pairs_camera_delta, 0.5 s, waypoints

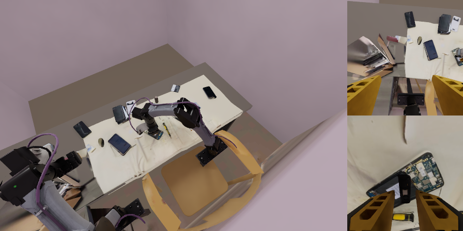R -142 99 1014, 0 52 85, -46 -75 46, 34. L -453 208 610, -27 13 95, 80 -51 30, 93. Camera 939, 0 -52 -85

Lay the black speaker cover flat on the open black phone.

R: position x=+2 y=-20 z=-34 rotation rx=+0.0 ry=+0.2 rz=-0.7 grip=+1 | L: position x=+0 y=+0 z=+0
